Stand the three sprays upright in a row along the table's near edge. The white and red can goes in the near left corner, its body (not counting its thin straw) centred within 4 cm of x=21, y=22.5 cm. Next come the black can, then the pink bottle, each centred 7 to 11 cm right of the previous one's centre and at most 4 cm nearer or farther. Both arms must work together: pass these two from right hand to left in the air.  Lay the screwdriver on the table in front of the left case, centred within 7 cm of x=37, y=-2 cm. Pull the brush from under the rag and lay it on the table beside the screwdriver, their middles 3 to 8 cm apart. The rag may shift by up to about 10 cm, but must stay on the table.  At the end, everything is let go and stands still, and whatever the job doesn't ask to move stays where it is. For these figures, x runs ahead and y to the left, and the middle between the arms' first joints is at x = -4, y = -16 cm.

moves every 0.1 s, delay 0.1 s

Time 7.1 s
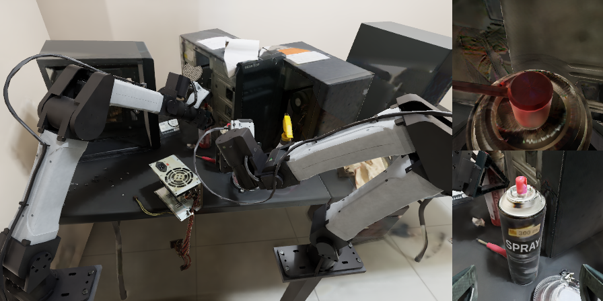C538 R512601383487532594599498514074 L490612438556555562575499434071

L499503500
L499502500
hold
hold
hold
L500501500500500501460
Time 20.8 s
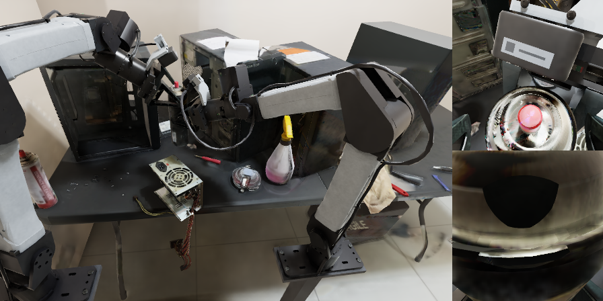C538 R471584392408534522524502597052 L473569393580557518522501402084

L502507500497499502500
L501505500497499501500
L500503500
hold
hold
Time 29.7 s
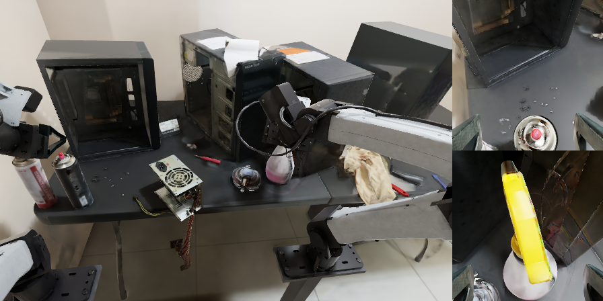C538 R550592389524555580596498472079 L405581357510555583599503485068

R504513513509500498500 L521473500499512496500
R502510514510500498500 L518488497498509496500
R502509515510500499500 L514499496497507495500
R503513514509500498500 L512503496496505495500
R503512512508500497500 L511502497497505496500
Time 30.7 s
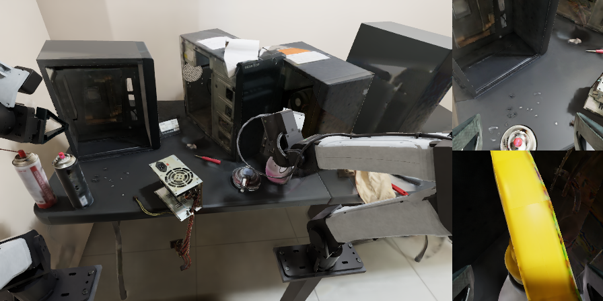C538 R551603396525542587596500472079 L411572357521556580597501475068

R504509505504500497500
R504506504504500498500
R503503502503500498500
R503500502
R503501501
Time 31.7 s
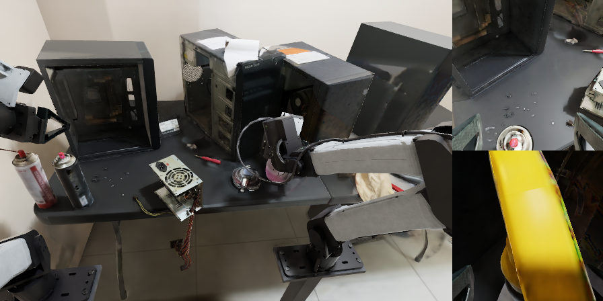C538 R552605398526538589596499472079 L411572357522556580597499474068

hold
hold
R500500500500500501460
R501501500500500501460
R500501500500500500460
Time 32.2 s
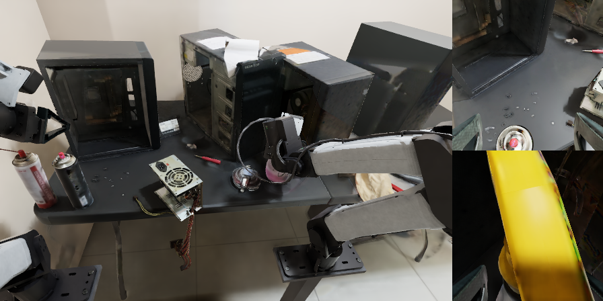C538 R552605398527538589596498472050 L411572357522556580597499474068

R500501499500500500460
R499500499500500500462
R499500499500500500463
R499500499500500500463
R497486499500492500490 L509494504501506500494
R495472498500483500490 L519489508502511499494
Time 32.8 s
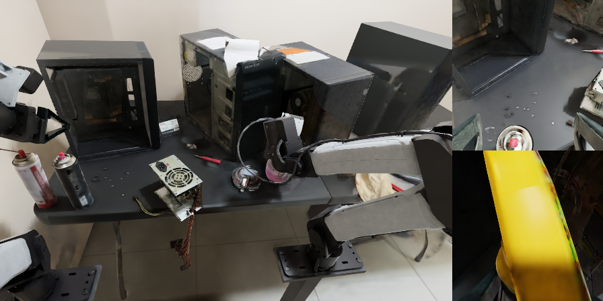C538 R553605398526538589596498472037 L411572357522556580596499474067

R489461496500475501490 L527484511502516499500
R483455497501471501490 L530480513503517498500
R471457497500467500490 L530478513504517498500
R464457497500466500490 L530478512504517497500
R458459495501465500490 L530478512504517497500
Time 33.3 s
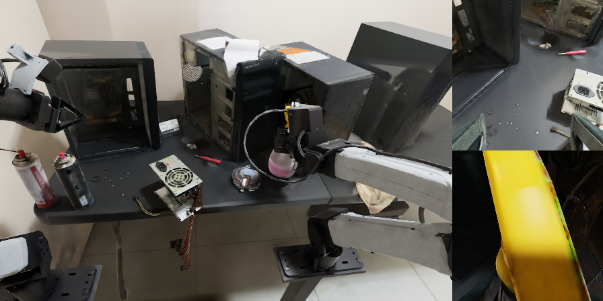C538 R552595395504540592600499496037 L422568362539555574589498455063

R456460493502465501490 L531478512505518497500
R453461491503465502490 L532478511505518497500
R451461489504465503490 L532478511505519497500
R448460488505465503490 L531478511505519497500
R446460488506465504490 L532476510506519498500
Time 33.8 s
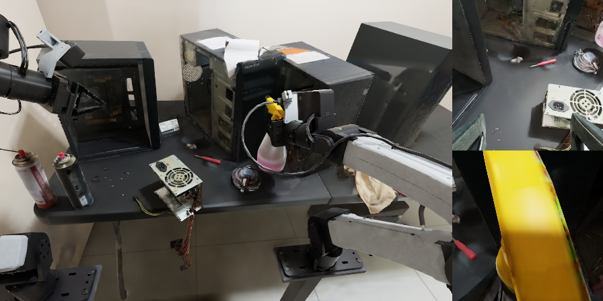C538 R539588392471544585594499533037 L433562368556553564577495436063

R445461487506466504490 L532477509505520498500
R444461485506465505490 L532478509505520497500
R443459484506465505490 L532480509504520497500
R445458484507465506490 L532483506503520497500
R445459485507465506490 L533483505503520497500
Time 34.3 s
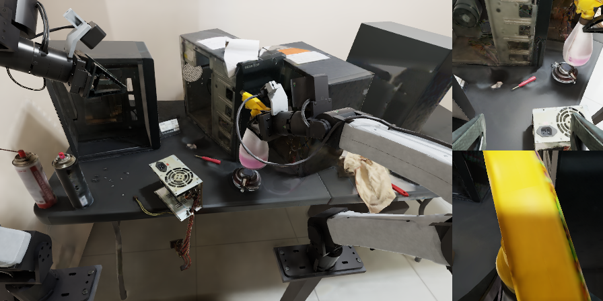C538 R523583388443546568577502564037 L445554374571549551560497420063

R445460485507465506490 L533484505502520497500
R445462486507465506490 L534488505502519497500
R445463485507465507490 L534493505501518497500
R446465486507465507490 L534500504500514498500
R446466487507464507490 L533503505500510498500
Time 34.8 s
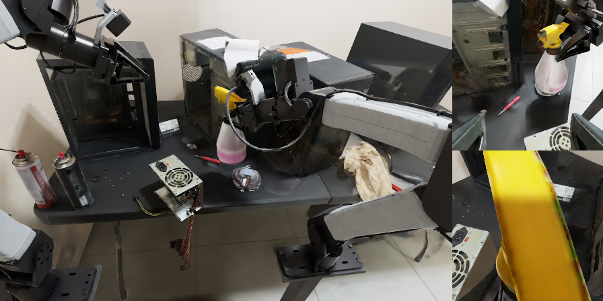C538 R505578386422546543550504587037 L458549379582546536541499409063

R447468489506464508490 L532505506500506498500
R451470489506466508490 L528505510
R462473487505472508490 L519506511
R468474486505475507490 L514510512
R472475486504478507490 L511513511499497501500
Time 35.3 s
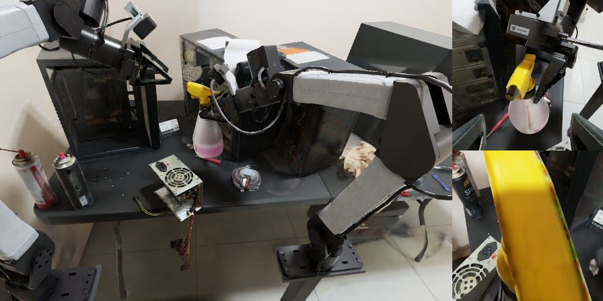C538 R489576387412544516520505598037 L471550381586543529532499405063

R473475488504480507490 L510514510498497501500
R477478489503482507490 L509514509498498501500
R481480488503483507490 L506513509
R484479489502485507490 L505513508
R487479488502488507490 L505513507
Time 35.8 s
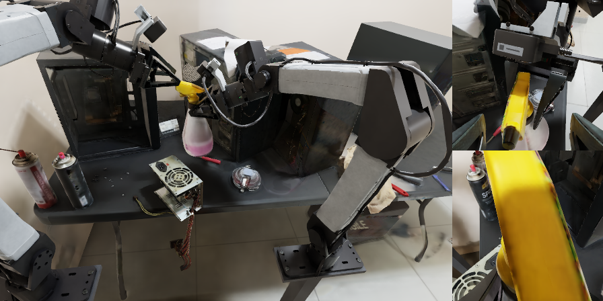C538 R482575386410543503505504600037 L474551383585543530533500406063

R490479488502490506490 L506513506
R491479488502491506490 L507514506
R492479490502491506490 L507514506
R492479491502492507490 L504513506
R492480491502492507490 L502511505
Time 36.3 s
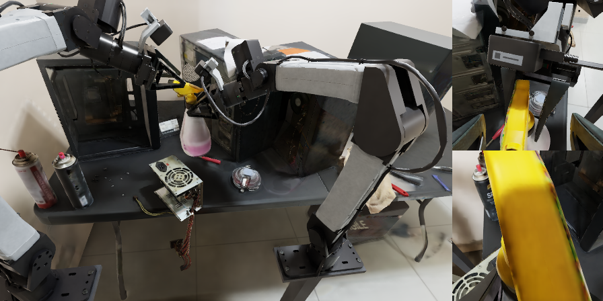C538 R481575386410543499501503600037 L477553383585543530533500406063

R494482491502493506490 L500510505
R495486493501495504490 L500510504
R497492496501497503490 L500510503
R499498499 L500510503
L500509503
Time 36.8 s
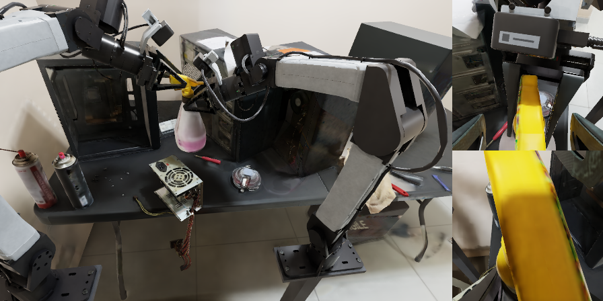C538 R479570384408538494494502600037 L477554384585543530534499406063

R501502501 L500506502
R501502502 L500503501
R501502502
R501502501
R501502501
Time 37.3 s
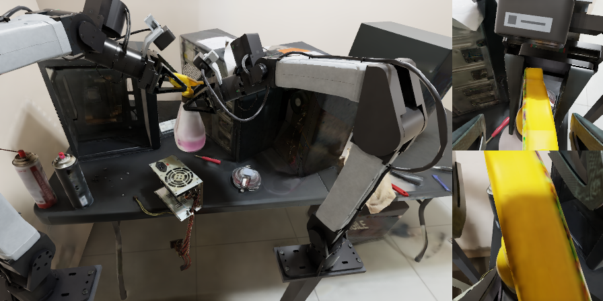C538 R479569383407537494494502600037 L477556385584545530534498406063

R501503501
R501503501
R501503501
R501503501
R501503500
R500503500
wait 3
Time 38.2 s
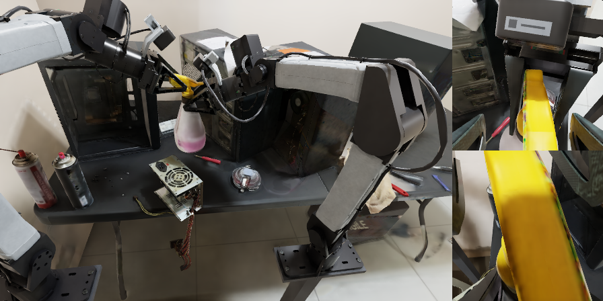C538 R479570383407537494494502600037 L477556385584545530534498406063

hold
L499499499500500500460
L499499499500500500460
L499499499500500500460
L498499501501499500477
R500499497 L498499502501499500485
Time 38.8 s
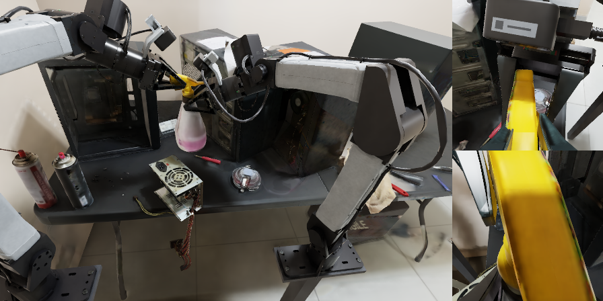C538 R479570384408538496496501600037 L478556384585544528533498406017

R500499497 L499499501501499500485
R500499497 L499499501501499500485
R500499497499499500525 L499499501
R500499497499499500525 L499499501
R500499497499499500523 L499498501
L500494500
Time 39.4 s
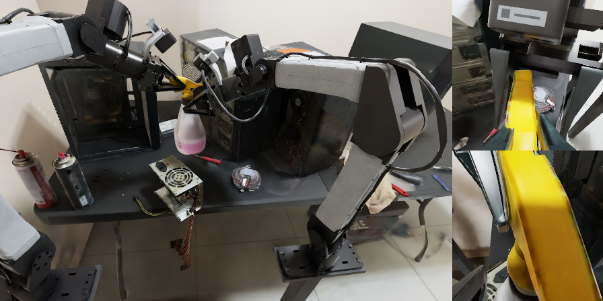C538 R479570384407537494494502600061 L478557385584546530535498406016

L501492498
L501492498
L501492498
R515504502 L489493490501495498490
R530506502 L476493483501488498490
R541508499 L465495476502482499490
R549510495500502498500 L460495477502478500490
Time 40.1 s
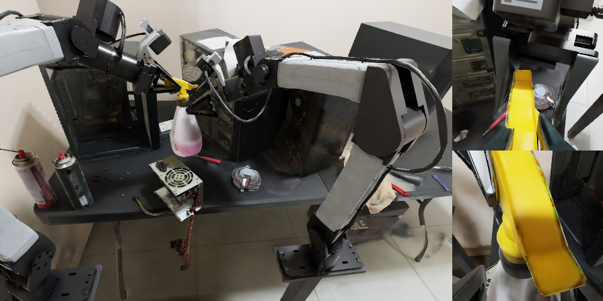C538 R483570384408538494495502600062 L474557380582546534540497408016

R548511487500503494500 L460497483502477500490
R546512482499505490500 L460501487501476500490
R545514478498507487500 L459505489500475501490
R546518478498510485500 L458506487499474501490
R547522478497512483500 L457506486499474501490
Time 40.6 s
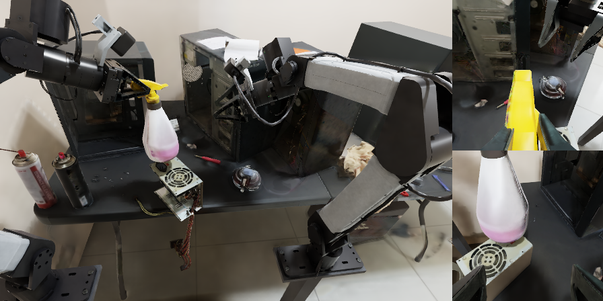C538 R500571381410544502501498600062 L459554369571543556562499422016

R548524480496513482500 L456508485498474501490
R549525482496513481500 L456510485497474501490
R550526483495513481500 L455512485496474502490
R551527483495513481470 L455517485495473502490
R551527483495513481470 L455522485495471502490
